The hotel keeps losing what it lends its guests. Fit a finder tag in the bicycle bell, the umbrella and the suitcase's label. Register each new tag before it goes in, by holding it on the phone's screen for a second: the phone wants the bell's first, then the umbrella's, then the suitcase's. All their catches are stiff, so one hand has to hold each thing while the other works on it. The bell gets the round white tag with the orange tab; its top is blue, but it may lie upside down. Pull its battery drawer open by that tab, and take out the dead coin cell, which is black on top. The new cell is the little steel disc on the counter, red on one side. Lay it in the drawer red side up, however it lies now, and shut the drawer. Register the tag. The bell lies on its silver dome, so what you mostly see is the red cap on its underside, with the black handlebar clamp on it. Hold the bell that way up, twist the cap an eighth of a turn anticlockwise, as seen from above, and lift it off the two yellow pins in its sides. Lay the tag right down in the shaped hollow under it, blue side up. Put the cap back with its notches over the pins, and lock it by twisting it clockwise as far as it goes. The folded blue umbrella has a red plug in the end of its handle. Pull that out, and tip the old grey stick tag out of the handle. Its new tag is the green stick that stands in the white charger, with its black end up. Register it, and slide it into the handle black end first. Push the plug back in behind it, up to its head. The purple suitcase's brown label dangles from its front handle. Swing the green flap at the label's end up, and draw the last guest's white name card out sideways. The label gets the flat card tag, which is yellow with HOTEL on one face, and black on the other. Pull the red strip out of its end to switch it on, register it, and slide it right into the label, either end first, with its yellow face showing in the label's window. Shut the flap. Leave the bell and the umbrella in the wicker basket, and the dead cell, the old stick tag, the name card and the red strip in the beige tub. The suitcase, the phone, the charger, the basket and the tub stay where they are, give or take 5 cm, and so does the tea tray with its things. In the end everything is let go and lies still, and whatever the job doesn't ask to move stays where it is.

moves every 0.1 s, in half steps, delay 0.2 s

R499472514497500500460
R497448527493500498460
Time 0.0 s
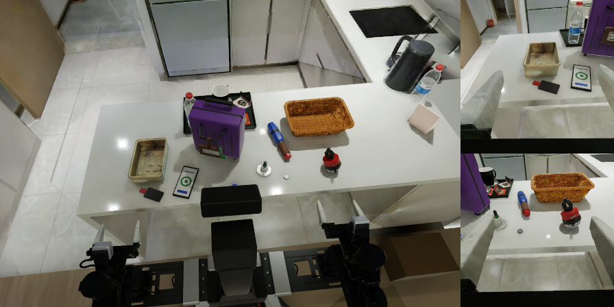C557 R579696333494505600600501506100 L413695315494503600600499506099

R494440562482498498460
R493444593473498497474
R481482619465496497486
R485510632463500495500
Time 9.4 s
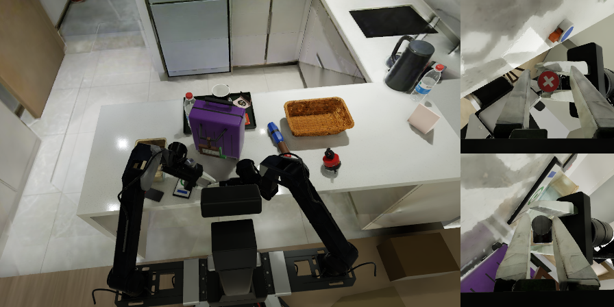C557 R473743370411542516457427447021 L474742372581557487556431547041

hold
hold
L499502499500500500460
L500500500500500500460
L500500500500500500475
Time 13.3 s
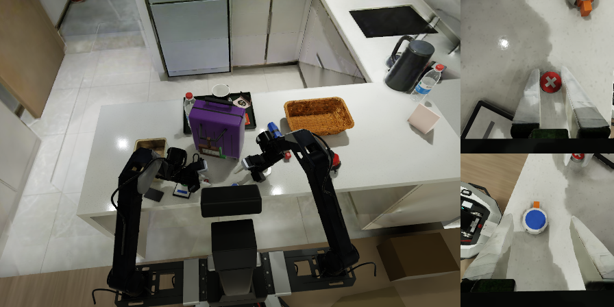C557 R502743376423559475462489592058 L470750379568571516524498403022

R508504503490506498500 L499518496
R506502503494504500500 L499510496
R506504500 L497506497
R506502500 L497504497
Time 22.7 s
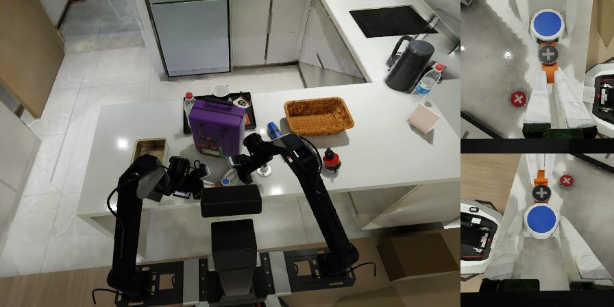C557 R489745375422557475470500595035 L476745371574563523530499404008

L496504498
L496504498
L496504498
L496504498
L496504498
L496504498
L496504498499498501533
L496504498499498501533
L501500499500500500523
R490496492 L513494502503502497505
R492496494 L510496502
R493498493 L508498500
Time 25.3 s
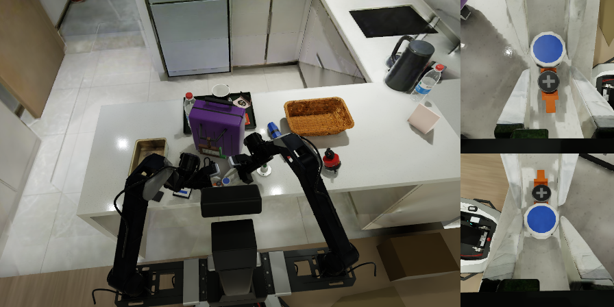C557 R490745376422558476470500595035 L484745374571566522529500404040

hold
L500502500500500500460
L500502500500500500460
L499502499500500500476
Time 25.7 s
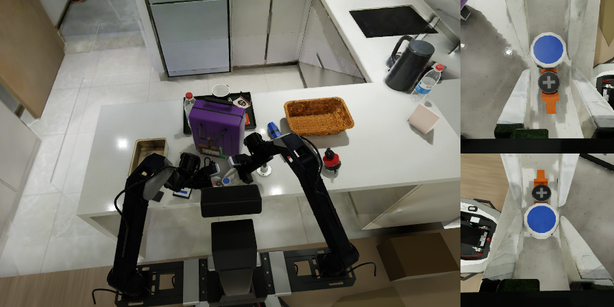C557 R490745376422558476470500595035 L484746374571566522529500404032

L499502499500500500480
L499502499499500501480
L500502500500500500480
hold
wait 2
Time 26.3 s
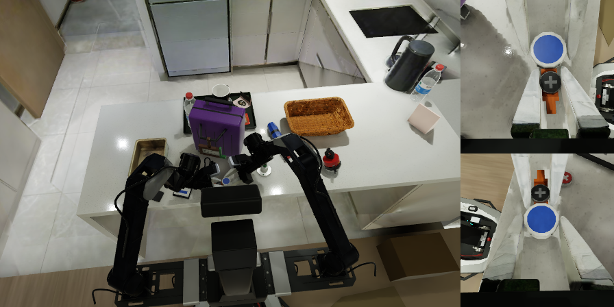C557 R490746376422558476470500595035 L484746374571567522529500404021

hold
L500478500
L500458500
L487434501
R503502503 L477418505504498499490
L441428521510482505490
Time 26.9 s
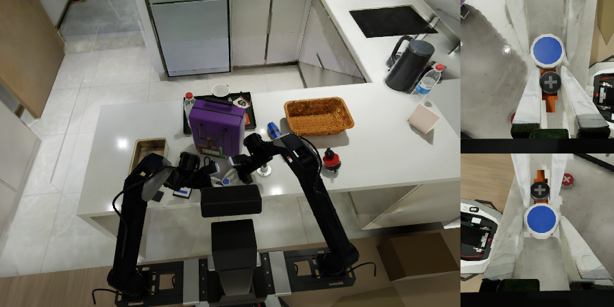C557 R490746375422558475470500595035 L483743373571568520529498404021

L409446537514468509490
L377466549512460513490
L365476557512458516490
L359484565512458516490
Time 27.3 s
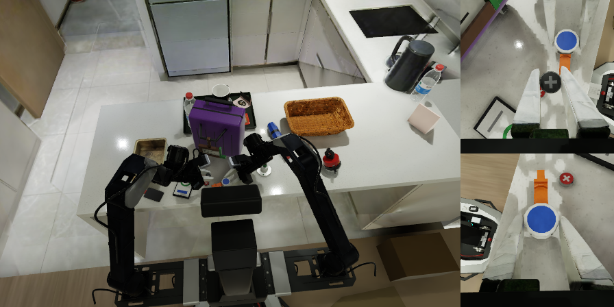C557 R490746375422558475470500595035 L471732378564569534542506409021

L361490567511460515490
L361498570509462513490
L360502572509464513490
L362512571508466515490
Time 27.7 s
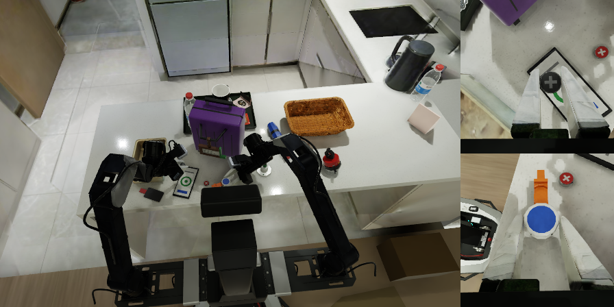C557 R490746375422558475470500595036 L444730390543572554564518425021

L362518568505466514490
L378520565506470513490
L391520561507474510490
L433546536503486506490
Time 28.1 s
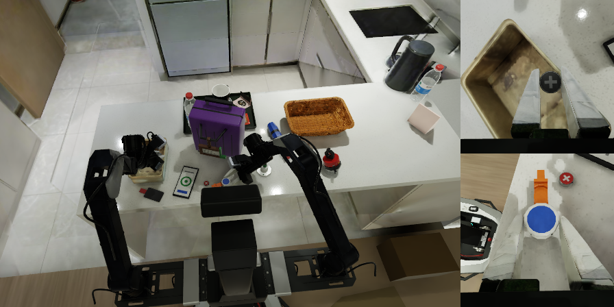C557 R490746375422558475470500595036 L418732404522573565577528443021

L465566518501492504490
L489564502
L499550496
L500526497
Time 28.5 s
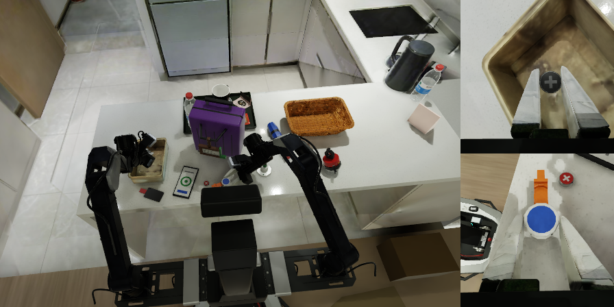C557 R490746375422558475470500595036 L406741410512572568581533452021

L499510501
hold
hold
hold
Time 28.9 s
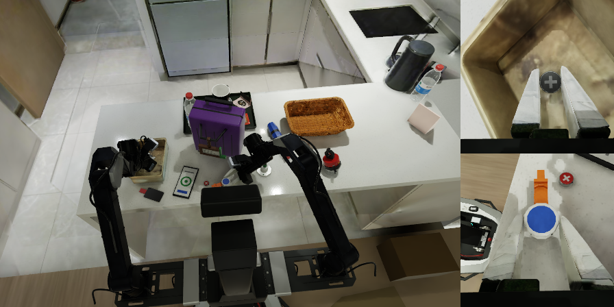C557 R490746375422558475470500595036 L406747410511573568581532452021

hold
L500500500500500500520
L500500500500500500520
L500500500500500500515
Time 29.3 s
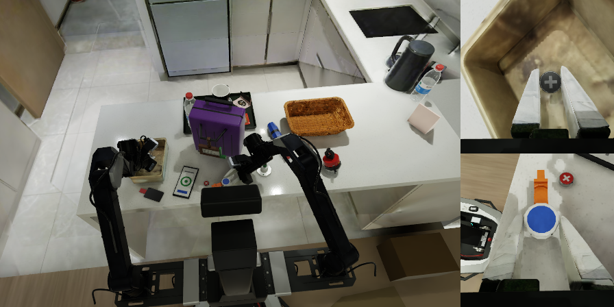C557 R490746375422558475470500595036 L406747410511573568581532452023

hold
hold
hold
hold
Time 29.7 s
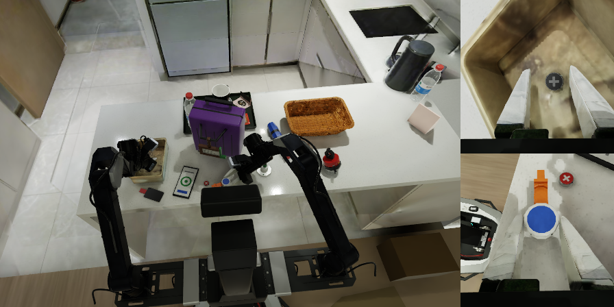C557 R490746375422558475470500595036 L406747410511573568581532452040

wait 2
L499466496
L499430493501502499500
L523414484502508496500
L545416478502514493500
L589450455495526488500
L625476438489536485500
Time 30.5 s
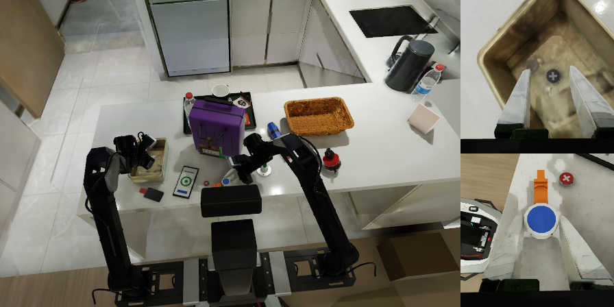C557 R490746375422558475470500595036 L408737407514573567581530449040

L642504425485540484500
L641516423485542481500
L638530423485540481500
L637540425484538482500
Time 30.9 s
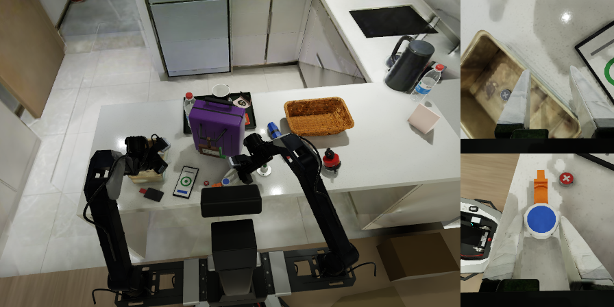C557 R490746375422558475470500595036 L431732396537574556569518430040

L621546434487534485500
L603552441488530487500
L569544459492520491500
L541534474495512494500
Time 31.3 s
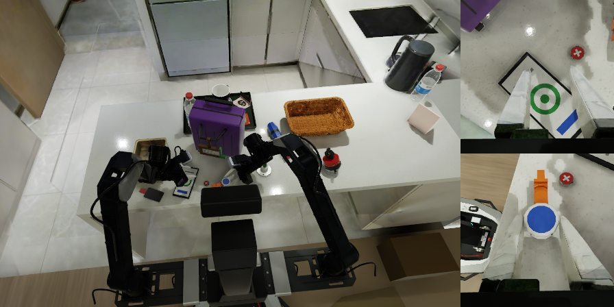C557 R490746375422558475470500595036 L457739382558572538550504414040

L523518487497506497500
L512512492499504499500
L507504496
L504502496
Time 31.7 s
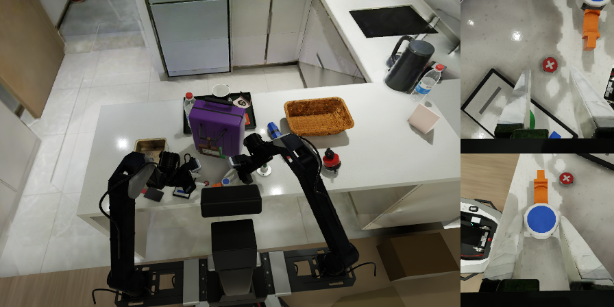C557 R490746375422558475470500595036 L464744378563571531544500410040

L503502497
L503502497
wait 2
L513522505
L523544514
L524552511
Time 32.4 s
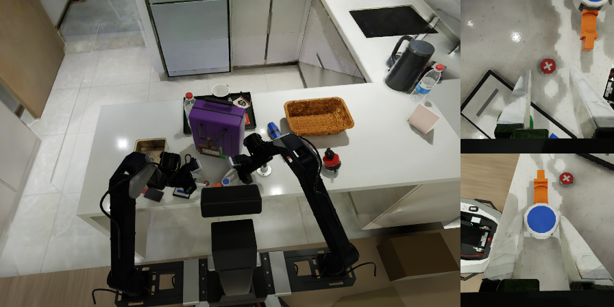C557 R490746375422558475470500595036 L465745378564571530543500410040

L521540511
L512522511
L509510510
L504504507
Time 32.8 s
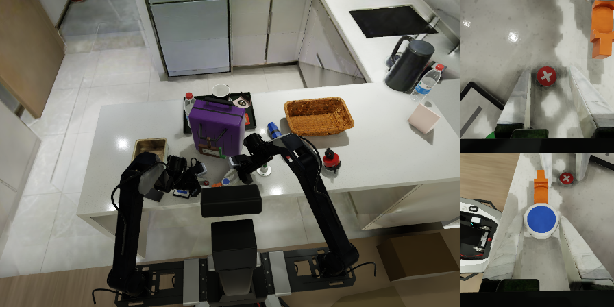C557 R490746375422558475470500595036 L469754379564571529542498409040

L501504504
hold
hold
hold
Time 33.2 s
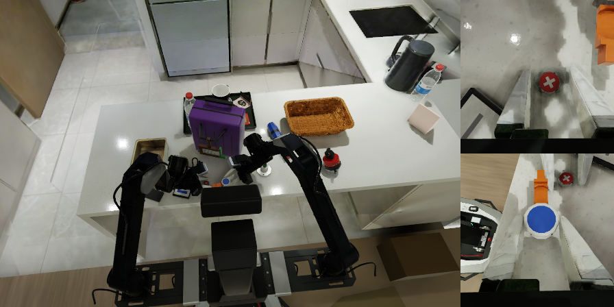C557 R490746375422558475470500595036 L470754380565570530542500409040

hold
hold
L499502499499498501460
L499502499499498501460
L500502497500500500476
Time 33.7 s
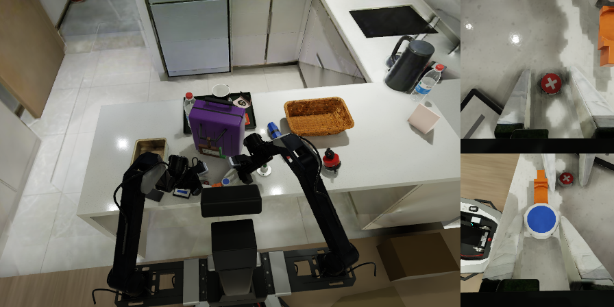C557 R490746375422558475470500595036 L470754380565570530543500410032

L500500497500500500480
L500500497500500500480
L500500497500500500480
hold
hold
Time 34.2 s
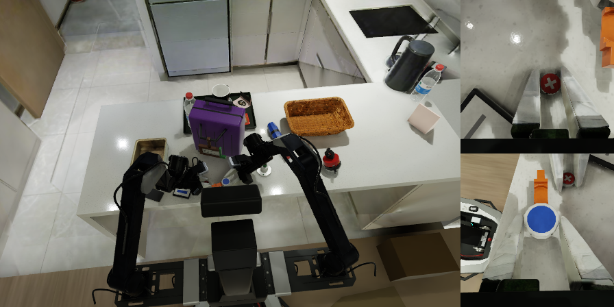C557 R490746375422558475470500595036 L470754381564570531543500410021

hold
hold
L500472497
L503444497
L529422487501510499490
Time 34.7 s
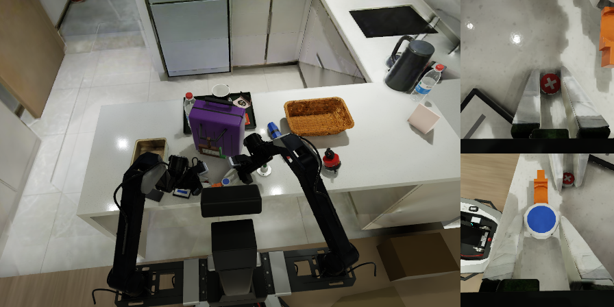C557 R490746375422558475470500595036 L470754380564571530543500410021

L553408484509520495490
L563418483512522495490
L560434480507518493490
L547468492504510496490
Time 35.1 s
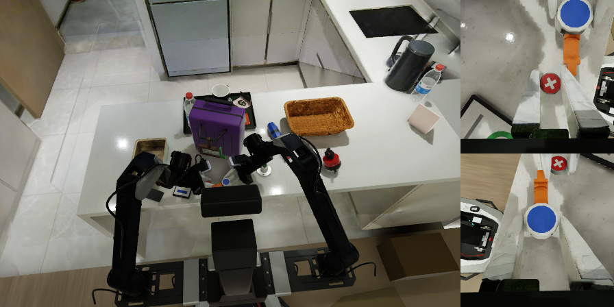C557 R490746375423558475470501595036 L475744375565572524537498407021

L532494511506504497490
L518500516
L511502515
L508494515
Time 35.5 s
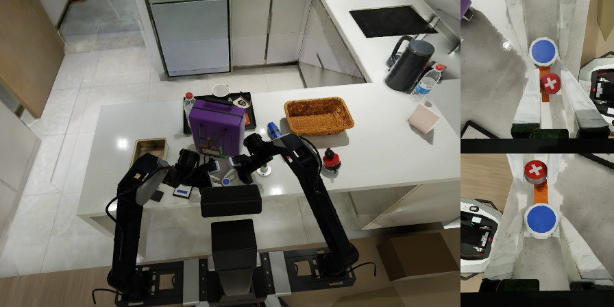C557 R490746375422558475470500595036 L483740372568571520530498405021

L506488513506500497490
L504488513506498497490
L505488512504498496490
L505488512504500496490
